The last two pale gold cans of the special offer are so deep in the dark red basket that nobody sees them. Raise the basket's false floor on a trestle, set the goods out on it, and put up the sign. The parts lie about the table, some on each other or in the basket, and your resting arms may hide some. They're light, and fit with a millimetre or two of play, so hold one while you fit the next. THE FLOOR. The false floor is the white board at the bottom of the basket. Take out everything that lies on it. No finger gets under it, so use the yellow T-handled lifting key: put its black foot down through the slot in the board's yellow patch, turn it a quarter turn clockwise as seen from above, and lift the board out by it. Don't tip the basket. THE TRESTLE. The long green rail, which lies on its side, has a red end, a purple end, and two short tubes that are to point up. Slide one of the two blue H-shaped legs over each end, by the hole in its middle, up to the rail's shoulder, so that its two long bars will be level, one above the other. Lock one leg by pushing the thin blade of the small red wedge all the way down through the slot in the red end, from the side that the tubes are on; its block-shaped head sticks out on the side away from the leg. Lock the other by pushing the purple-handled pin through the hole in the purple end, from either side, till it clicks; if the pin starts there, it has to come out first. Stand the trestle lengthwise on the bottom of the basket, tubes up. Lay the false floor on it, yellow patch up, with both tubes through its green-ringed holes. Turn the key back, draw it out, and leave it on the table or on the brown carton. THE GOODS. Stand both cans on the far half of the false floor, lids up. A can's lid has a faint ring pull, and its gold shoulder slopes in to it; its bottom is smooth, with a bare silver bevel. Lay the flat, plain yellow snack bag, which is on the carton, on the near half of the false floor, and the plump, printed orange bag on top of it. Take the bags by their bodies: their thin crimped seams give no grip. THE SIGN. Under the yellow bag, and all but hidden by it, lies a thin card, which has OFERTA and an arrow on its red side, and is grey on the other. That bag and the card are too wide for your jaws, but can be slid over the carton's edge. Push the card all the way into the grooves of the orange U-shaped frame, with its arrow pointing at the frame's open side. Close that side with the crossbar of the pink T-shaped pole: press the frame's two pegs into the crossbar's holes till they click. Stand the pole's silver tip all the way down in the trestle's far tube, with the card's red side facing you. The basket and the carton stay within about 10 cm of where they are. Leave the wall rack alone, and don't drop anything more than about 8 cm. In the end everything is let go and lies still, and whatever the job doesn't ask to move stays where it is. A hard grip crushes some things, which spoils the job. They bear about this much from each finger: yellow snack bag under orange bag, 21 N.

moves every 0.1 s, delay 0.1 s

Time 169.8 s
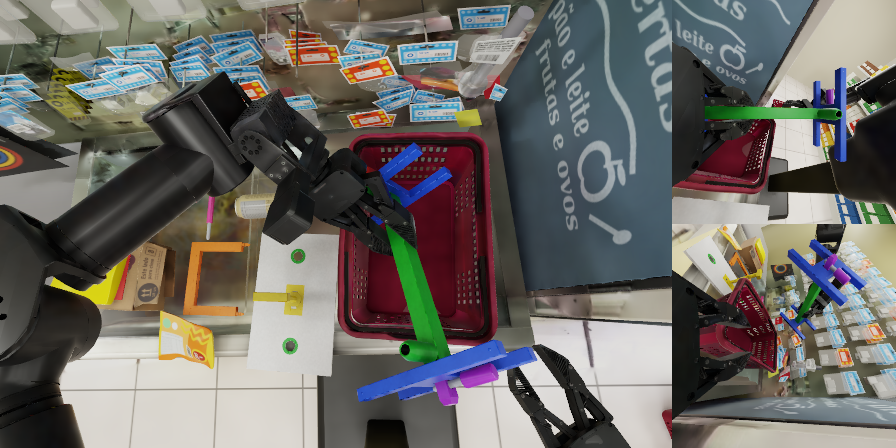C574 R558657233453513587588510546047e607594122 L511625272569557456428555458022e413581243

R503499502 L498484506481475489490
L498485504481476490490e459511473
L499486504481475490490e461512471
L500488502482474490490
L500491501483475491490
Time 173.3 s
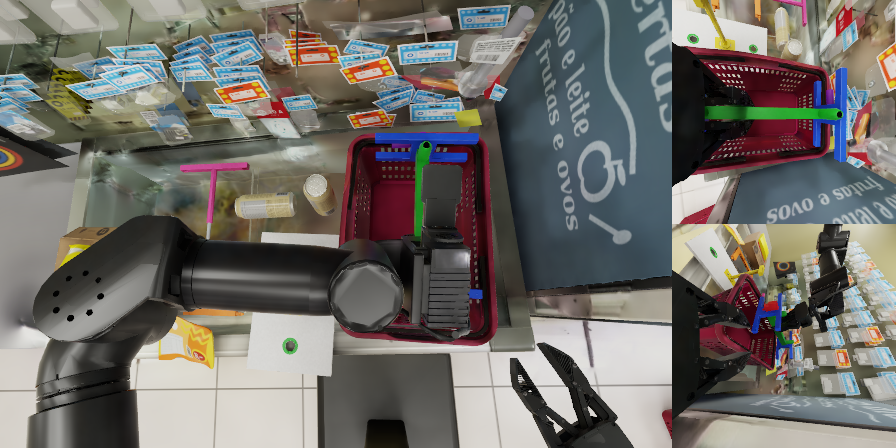C574 R559656234454513588589506546047e606594121 L519659280501594534600501494022e434588249

hold
L500525499
L500551498
L496570492498499502490
L497570491498499501490
L498568492
L496569492
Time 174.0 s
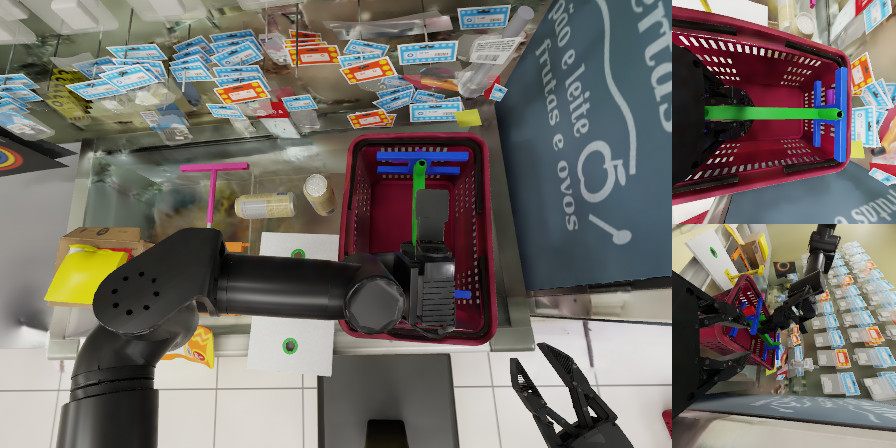C574 R559656234454513588589506546047e606594121 L520684281503593536600500494022e437598247

L496562493
L497555493
L499538495e507529487
L498527495e503525488
L499517495
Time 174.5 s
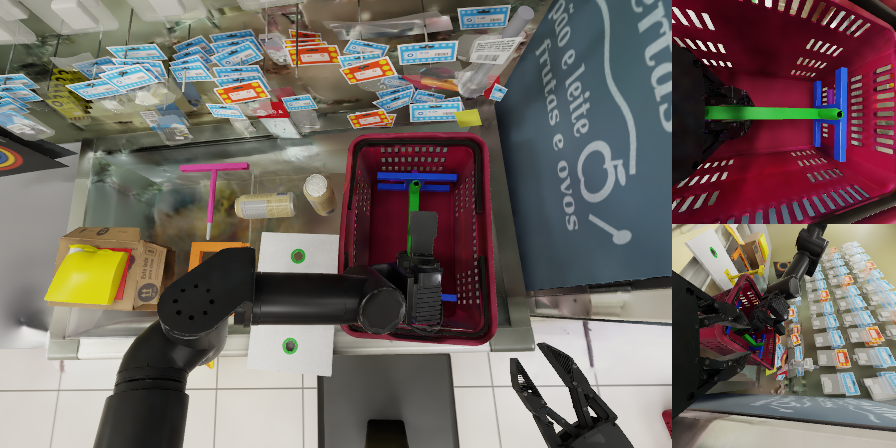C574 R559656234454513588589506546047e606594121 L520708280502593536600500494022e441611243

L498511496
L500507497
L500508497
L499506497e501509495
L499504497e500508496
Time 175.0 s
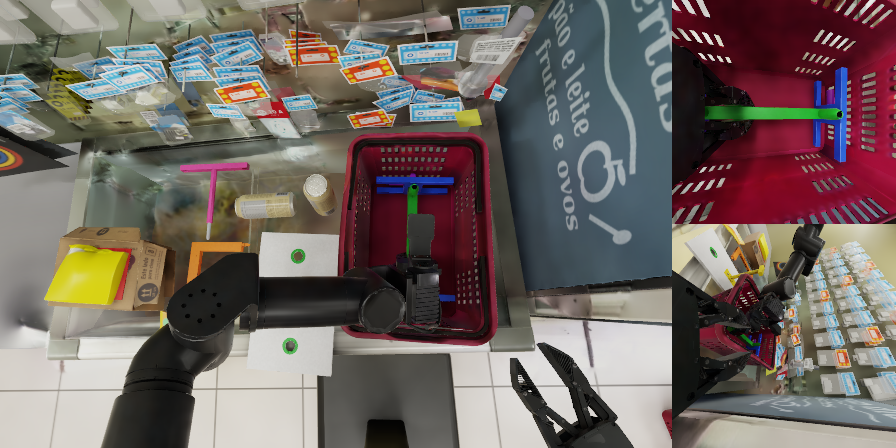C574 R559656234454513588589506546047e606594121 L519712279502594535600500494022e442615241

L499503497
L497503498
L497502499
L498502499
L499502499
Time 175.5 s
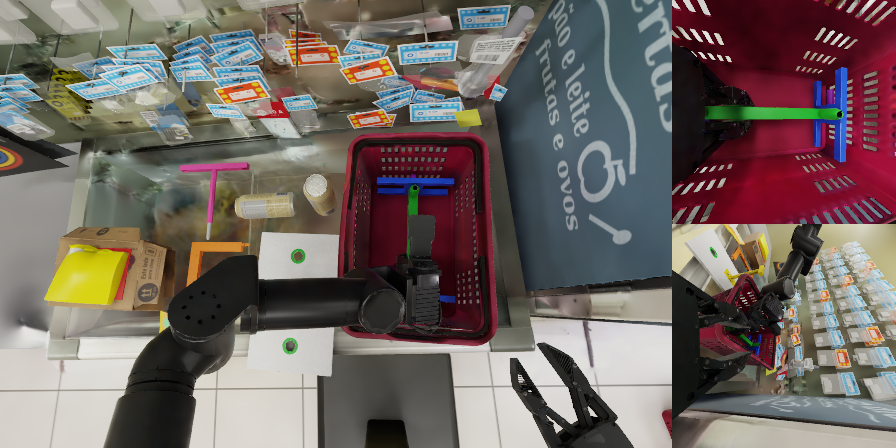C574 R559656234454513588589506546047e606594121 L520713279502594535600500494022e442616240

L499502499
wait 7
L500500499499500501522
L500500499499500501522
L500499500500500500519
L500499501500500500507
hold
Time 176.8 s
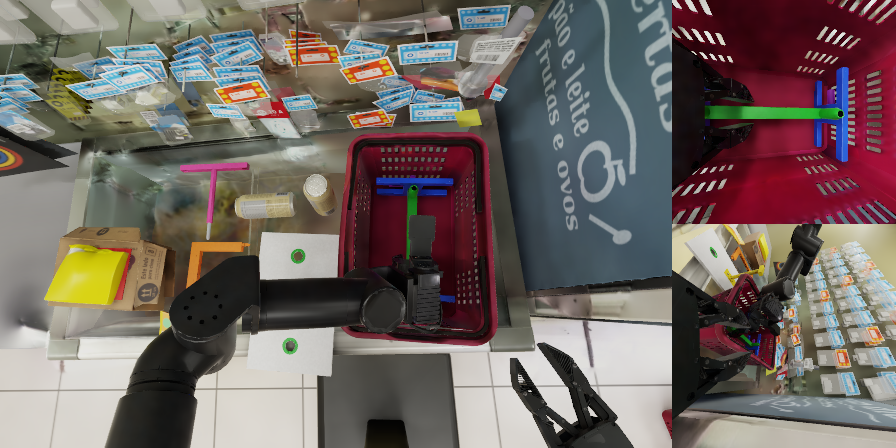C574 R559656234454513588589506546047e606594121 L519713278501594534600501495042e442616240

hold
hold
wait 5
L500486500
L500472500
L500454494
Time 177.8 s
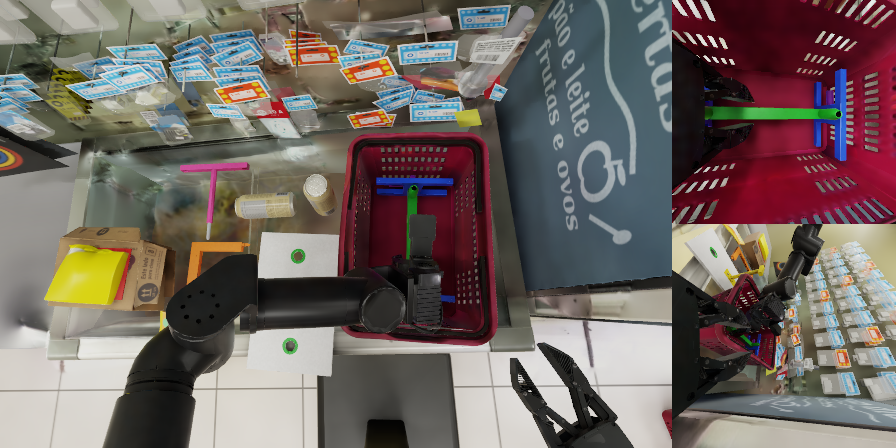C574 R559656234454513588589506546047e606594121 L519710278501594534600501495042e440615241

L499444486e480489504
L501459490510509495500e472494500
L502479497519518490500
L494489492519523493500
L493484491518525495500
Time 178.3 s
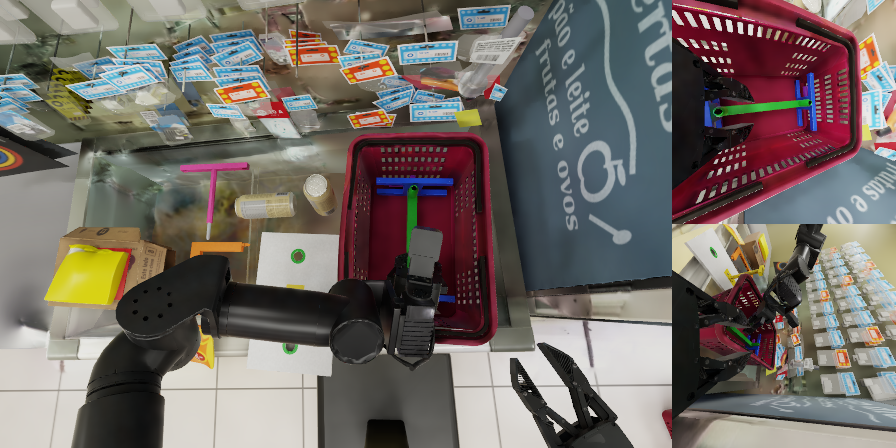C574 R559656234454513588589506546047e606594121 L521690275515586549597496477042e428610242

L491475492515527497500
L487470491513529499500
L481462494511530502500e454461493
L476459494509530504500e454456488
L467454497506529506500
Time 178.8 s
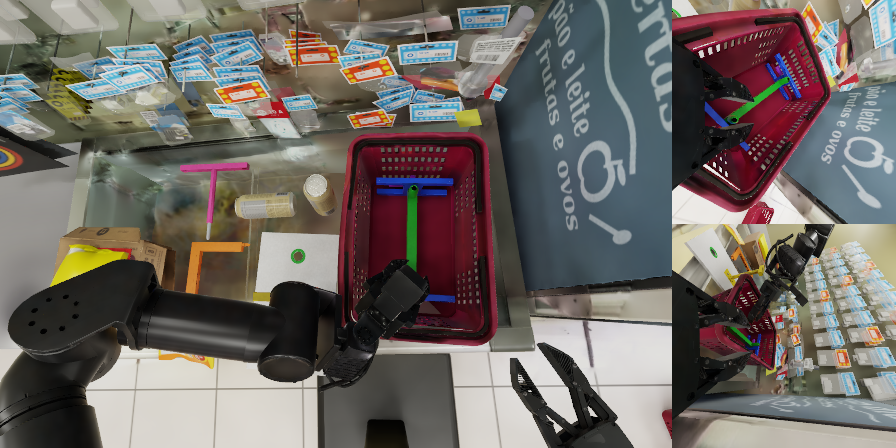C574 R559656234454513588589506546047e606594121 L517677267547574549570503429042e408596238

L458453496503528509500
L450457499502524509500
L446462501501521509500e461463463
L439474500499518510500e464478460
L438479502499515510500
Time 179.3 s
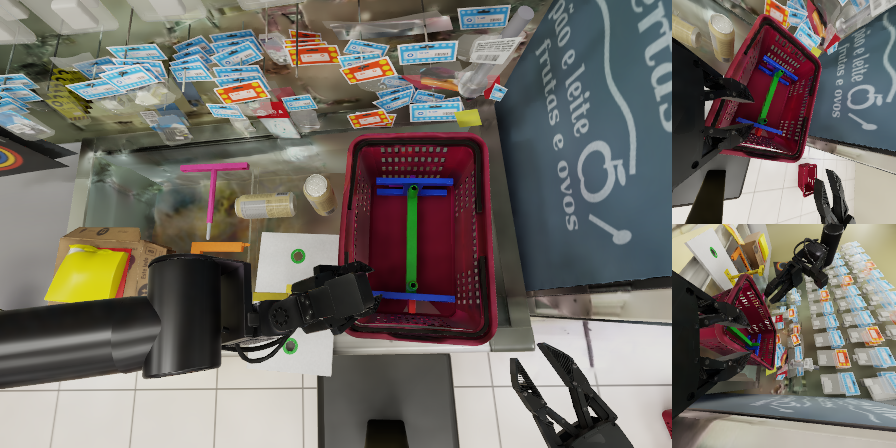C574 R559656234454513588589506546047e606594121 L495659260553582522526509404042e388573224

L436489500498511510500
L436496499497509509500
L436505496497507508500e475516457
L437511496497505508500e478522457
L445519491496503507500
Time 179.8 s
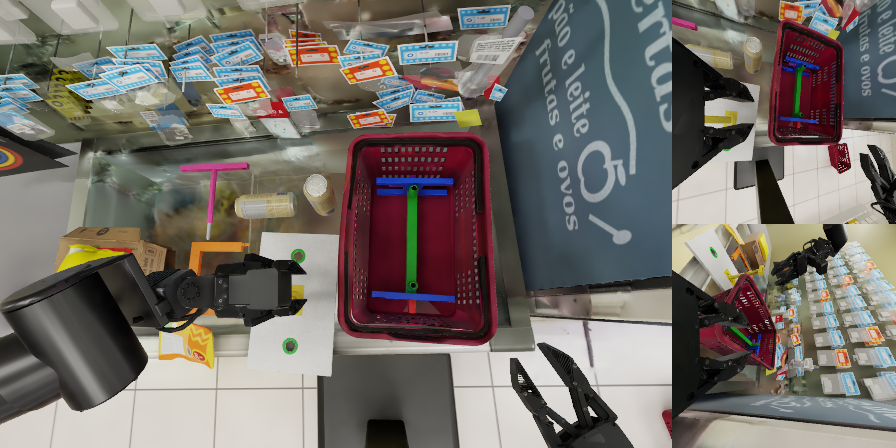C574 R559656234454513588589506546047e606594121 L462657258540591507503507400042e376572205

L452523491496502506500
L468520491496502505500
L482514494496501504500
L494507496497501502500
L498504498
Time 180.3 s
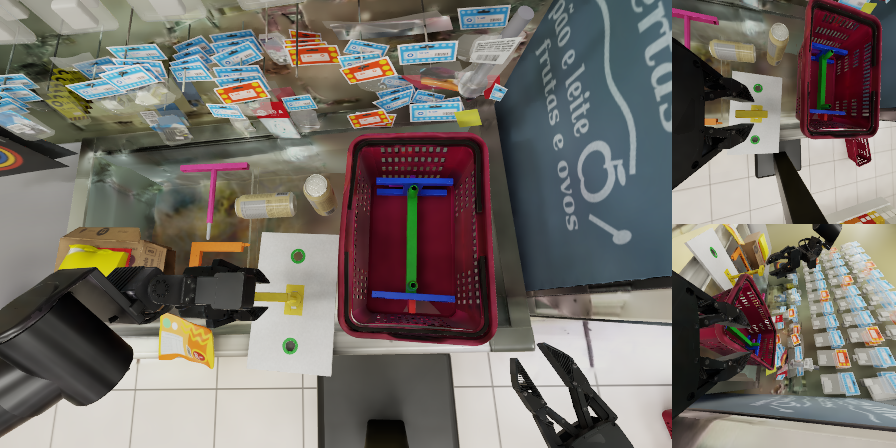C574 R559656234454513588589506546047e606594121 L445664255532595500499501400042e372577195

L500502498
L500502498
L500502498
L500502498
L500501498
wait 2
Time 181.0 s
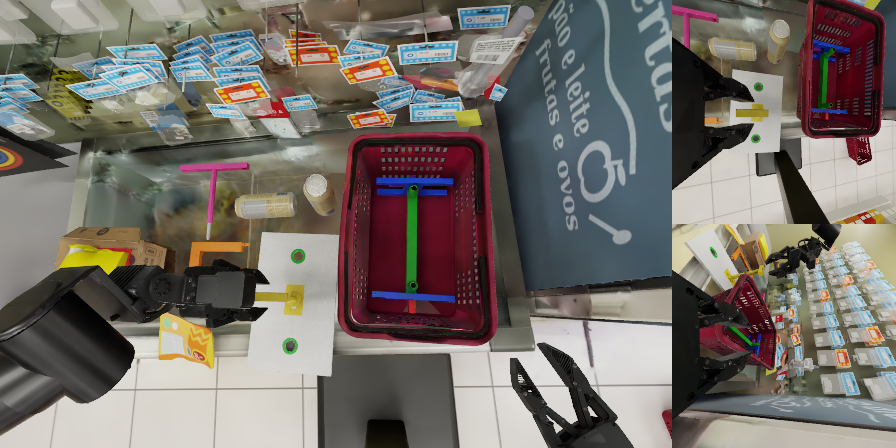C574 R559656234454513588589506546047e606594121 L445665255532595499498500400042e372578195

hold
L501511499
L502520499
L502520498
L503515498
L503511499
L503510499
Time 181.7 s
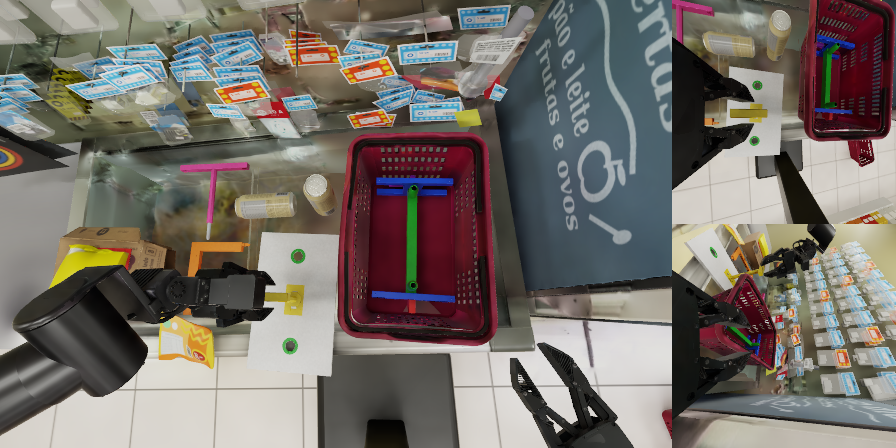C574 R559656234454513588589506546047e606594121 L446672255532595500498500400042e373578198

L503509499
L503508499
L502505499
L501502500
hold
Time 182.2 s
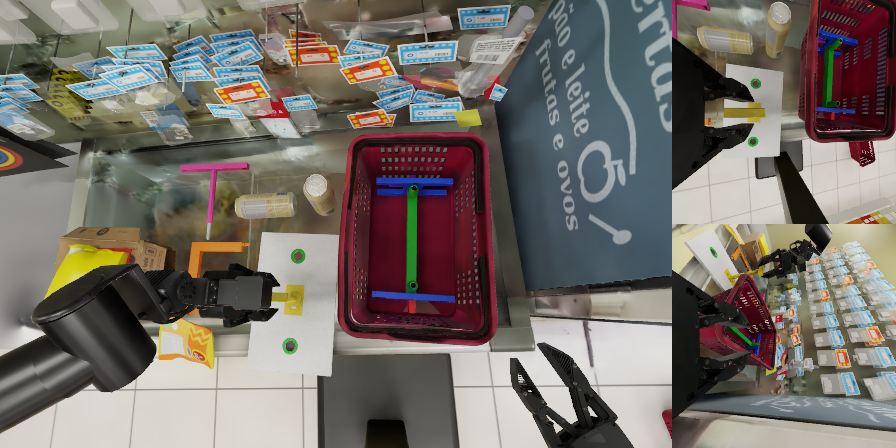C574 R559656234454513588589506546047e606594121 L447676254531595499498500400042e373579200

hold
hold
L501500500499500500460
L501500500500500500460
L500500500500500500468
L500499500500500500482
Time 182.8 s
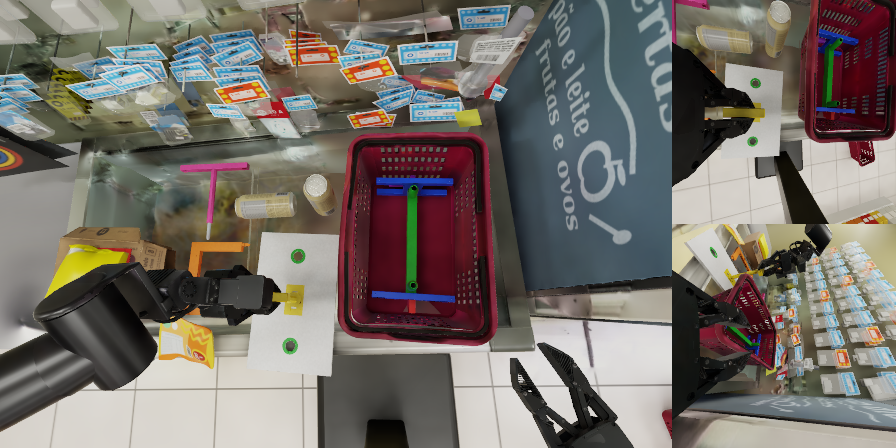C574 R559656234454513588589506546047e606594121 L447676254532595499498499400018e373579200

L500499500500500500482
L500500500500500500482
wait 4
L500487500
L500475500
L500457505
L500446509
L498441515503500499490
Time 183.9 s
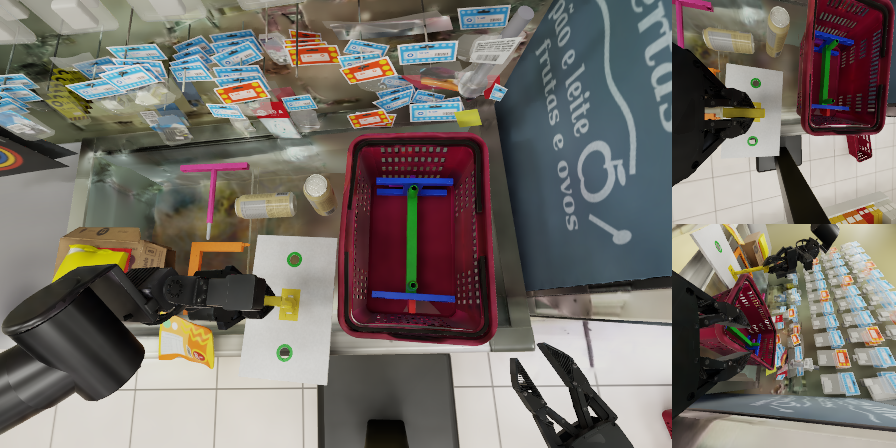C574 R559656234454513588589506546047e606594121 L446665252531595496498496400018e373577198

L495442518503500499490
L494443523504500500490
L495443524503499500490
L503444524e505488513
L509445525503500500490e508487519
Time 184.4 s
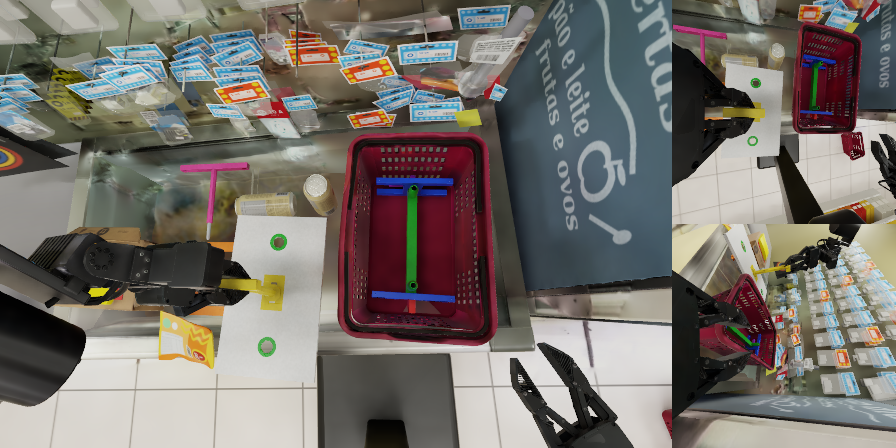C574 R559656234454513588589506546047e606594121 L444638259531595497499497400018e373570197

L521452523
L529457520
L539462520
L544466520503501500490
L549474517
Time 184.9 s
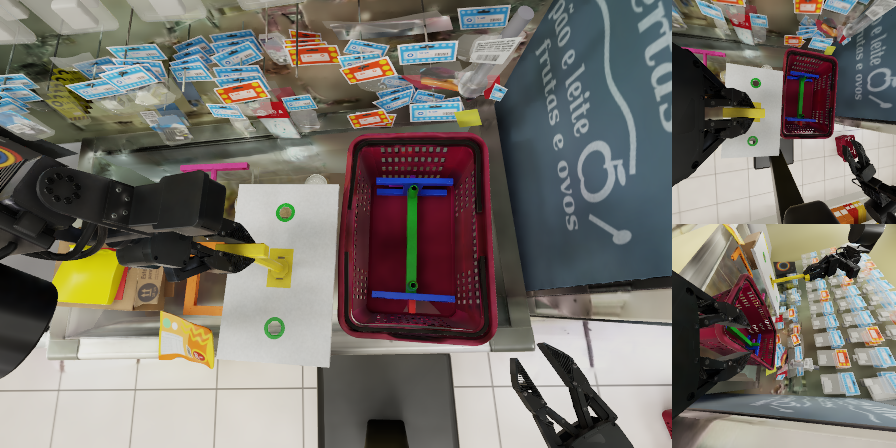C574 R559656234454513588589506546047e606594121 L456618270532595498500498400018e382561212

L552478516
L554484515e540493540
L556488513e543498538
L558494512
L557496511
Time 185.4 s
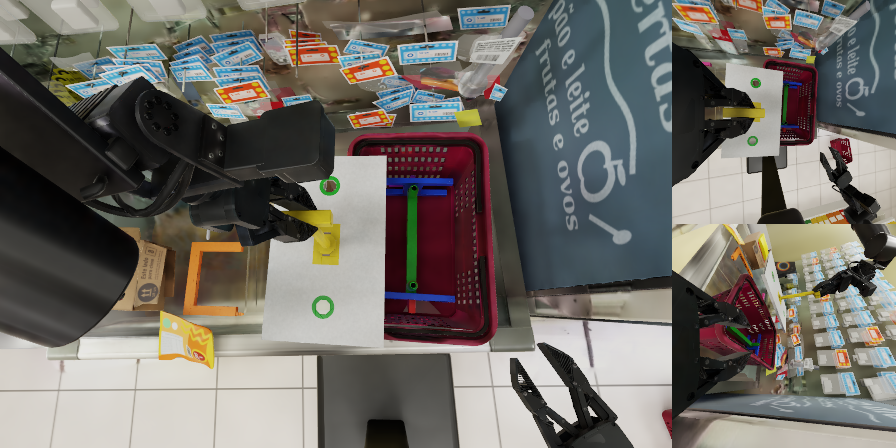C574 R559656234454513588589506546047e606594121 L481609278531595500500500400018e400555231

L556498513
L557500513
L556505513
L555508513
L547514512
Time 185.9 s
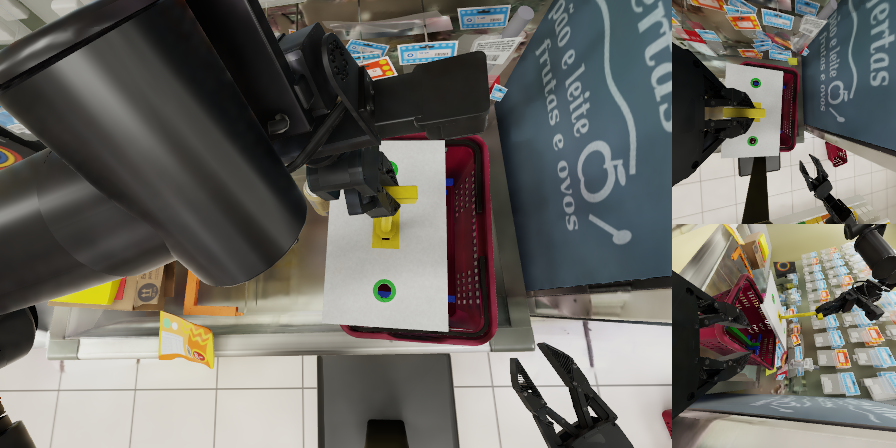C574 R559656234454513588589506546047e606594121 L507611286531595499499499400018e423555243

L540519509
L524520505
L513519503
L505515502
L503512502
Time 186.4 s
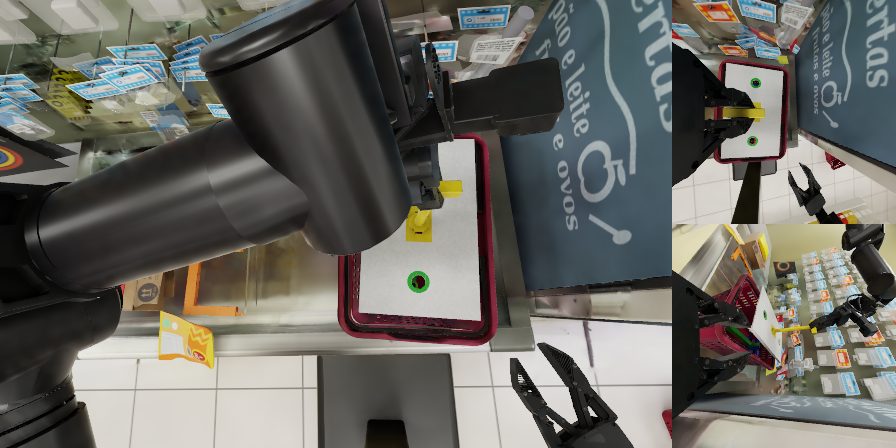C574 R559656234454513588589506546047e606594121 L521620289531595499499499400018e436559248

L502506501e498499499
Le498496499
L500496501
L500495503
L500496502
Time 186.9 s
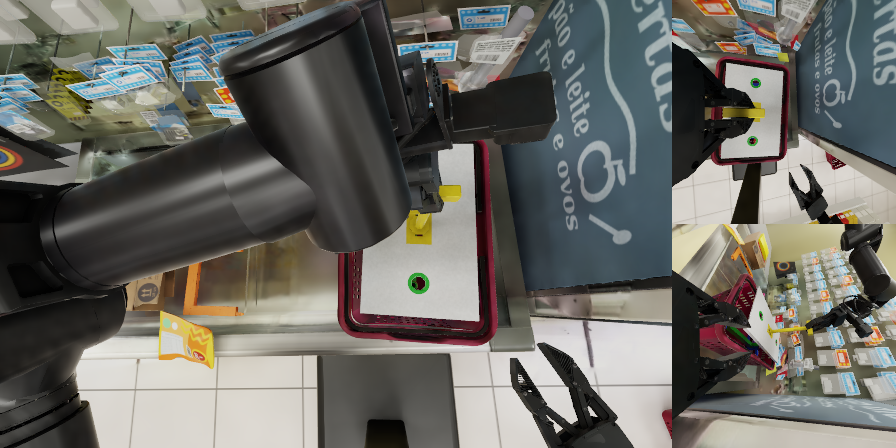C574 R559656234454513588589506546047e606594121 L521623289531595499498499400018e436561248

L501497502
L501498501
hold
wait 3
L500494499
L501489498
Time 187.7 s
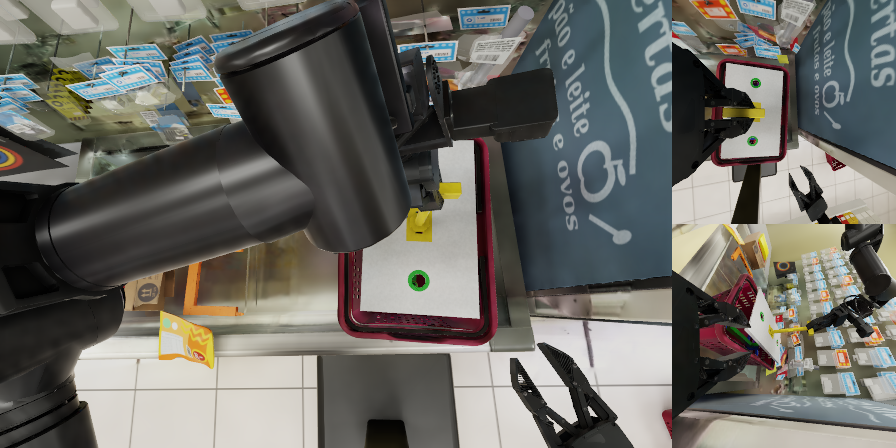C574 R559656234454513588589506546047e606594121 L521622290531595499498500400018e436560248

L500496499
L500507499
L500509499
L499506498
L499503499
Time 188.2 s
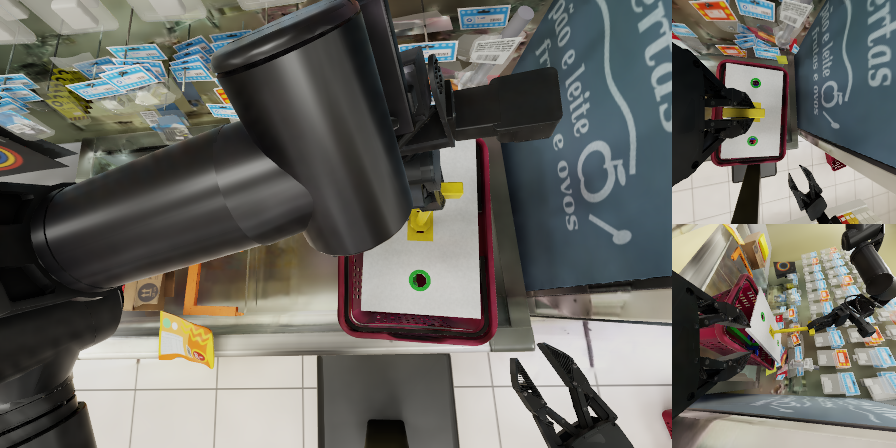C574 R559656234454513588589506546047e606594121 L521621289532595500498501400018e436560248

L499502499
L499502499
L499502499
L499502499
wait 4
L500513500501499500490
L500526500
L499534498499500499490
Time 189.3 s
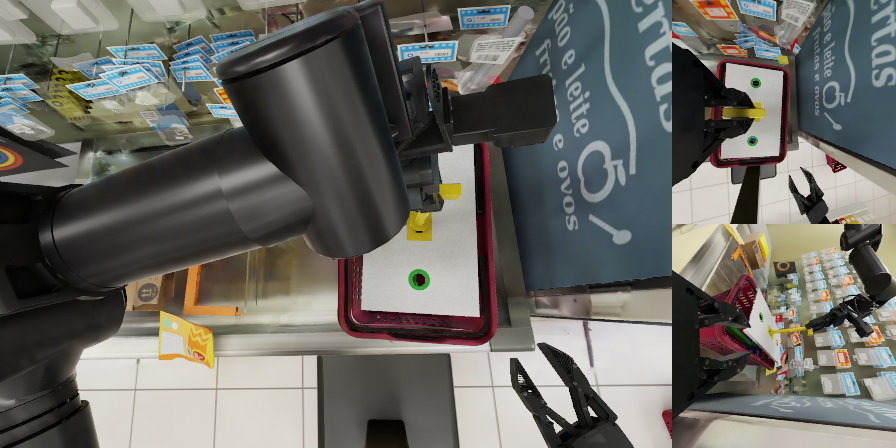C574 R559656234454513588589506546047e606594121 L521625290531595501499501400018e436562248

L499534498
L499532499
L500530500
L500529500
L500530500
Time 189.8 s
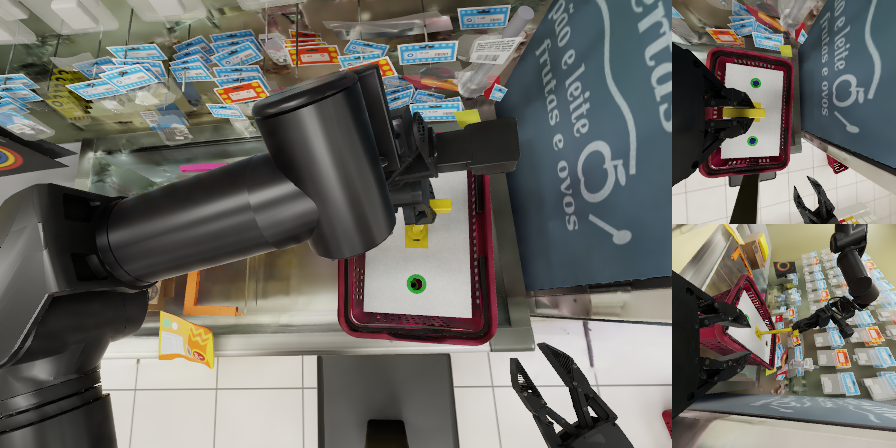C574 R559656234454513588589506546047e606594121 L521640289532595500499500400018e434572250

L499523499
L500515499
L501506501
L500502502
hold
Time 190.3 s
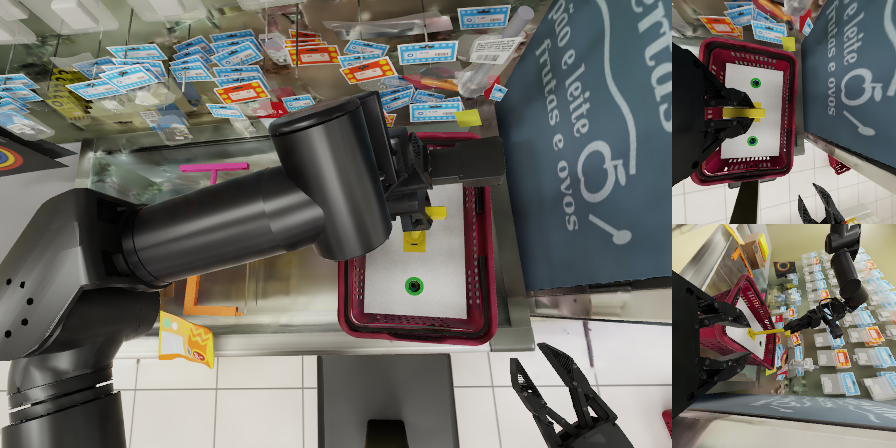C574 R559656234454513588589506546047e606594121 L521648289532595500499500400018e433577250

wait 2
L501502502502501500490
L501503502
L500504500
L500505500
L500506500
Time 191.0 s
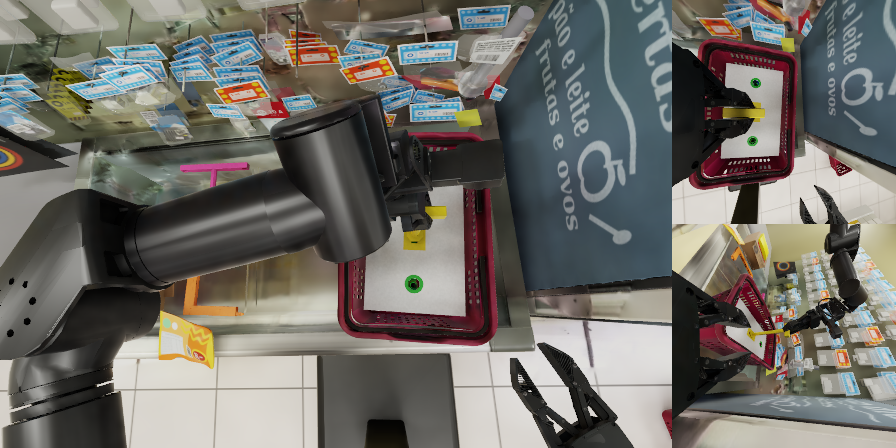C574 R559656234454513588589506546047e606594121 L521649289532595501498501400018e433577250

L500507500
L500507501
L500507501
L500507501
L500508500
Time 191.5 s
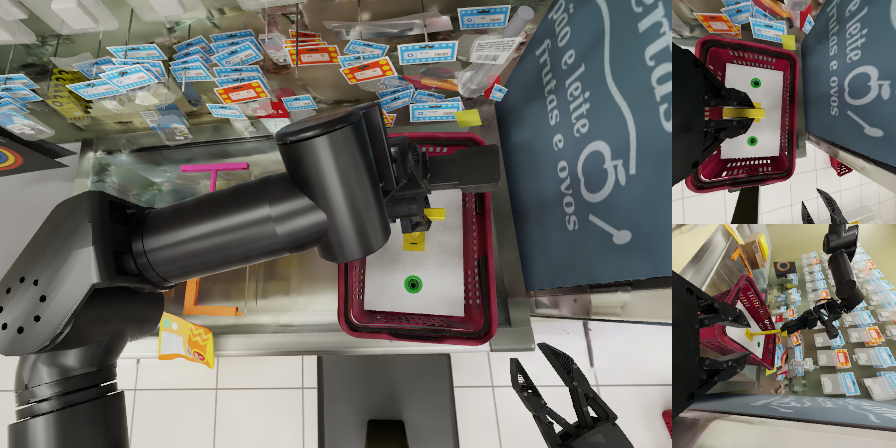C574 R559656234454513588589506546047e606594121 L521652289532595501498501400018e433579250

L500506501
L500503500
L500502500
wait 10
L499501500500495500490
L500502500500489500490
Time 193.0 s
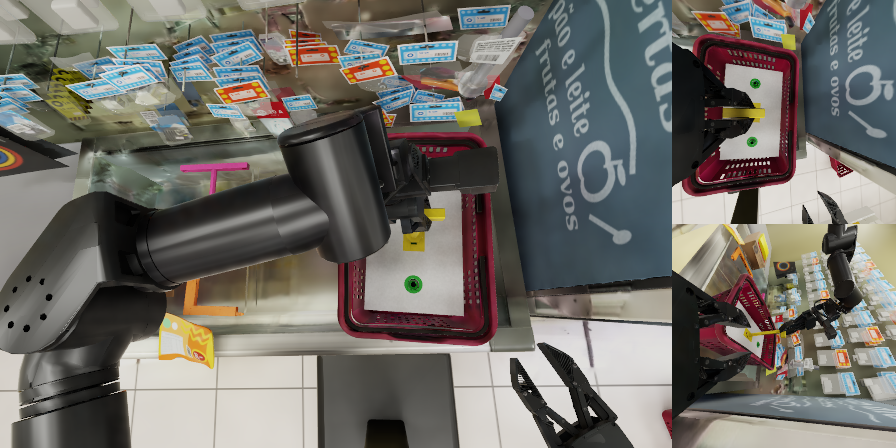C574 R559656234454513588589506546047e606594121 L521654290533595502500502400018e434581250

L501502500500487500490
L501502500500487500490
L500502500499487500490
L500502500499487500490e508513499
L500502499499486500490e508510499
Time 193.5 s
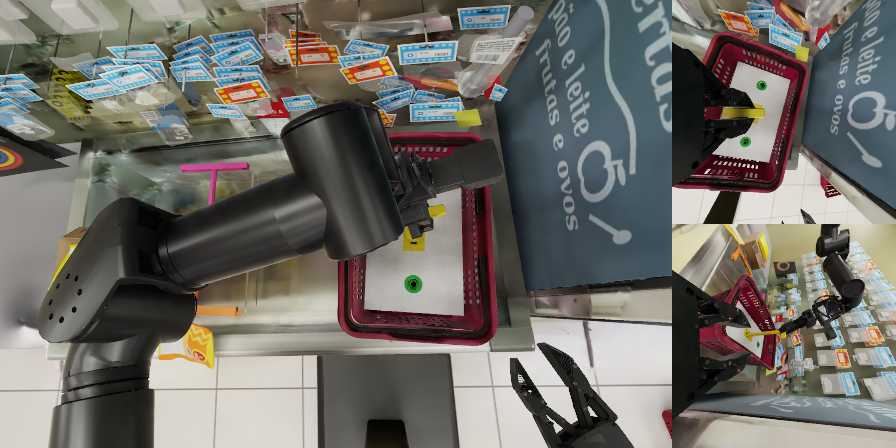C574 R559656234454513588589506546047e606594121 L521653290531595510522503403018e437588250

L500502500499486500490
L500502500499487500490
L499502500499487500490
L498502500499487500490
L498502501499487500490
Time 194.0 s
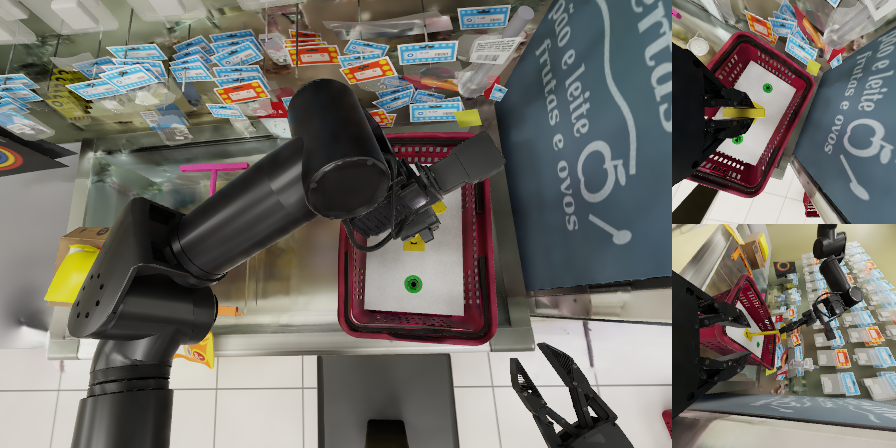C574 R559656234454513588589506546047e606594121 L522653290528594517545503411018e441591249

L498502501499487500490e491493501
L498502500499487500490e487487502
L495502500500487501490
L495502501500487501490
L495502500500488501490
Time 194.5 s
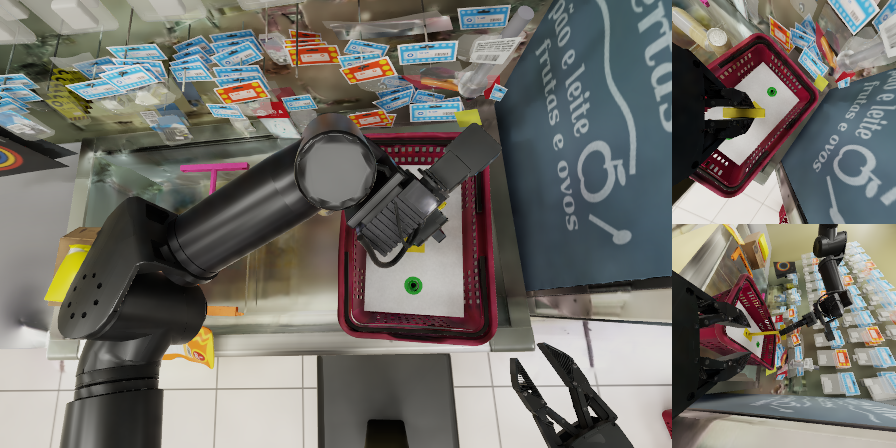C574 R559656234454513588589506546047e606594121 L522653291524594523566501425018e438591249

L495502500500488501490e493498500
L496502500500487501490e493497500
L496502500500487501490
L496502499500488501490
L496502499499488501490
